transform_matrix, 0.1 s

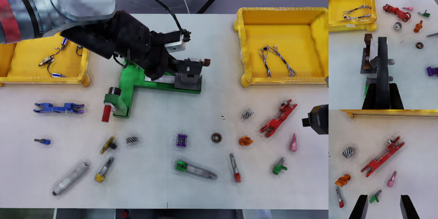R 247 -385 155, 12 -2 -99, 3 -100 3, 45. L 406 -22 149, -7 -71 -70, -99 11 0, 14. Camera 143 3 602, 29 0 -96, 1 -100 0
right matrix: 0.992 0.034 0.123 0.247 0.037 -0.999 -0.022 -0.385 0.122 0.026 -0.992 0.155; gripper: 0.045
left matrix: -0.078 -0.994 -0.074 0.406 -0.694 0.108 -0.712 -0.022 0.716 -0.004 -0.698 0.149; gripper: 0.014

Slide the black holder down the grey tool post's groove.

left matrix: -0.078 -0.994 -0.075 0.405 -0.692 0.108 -0.714 -0.022 0.718 -0.003 -0.696 0.146; gripper: 0.000
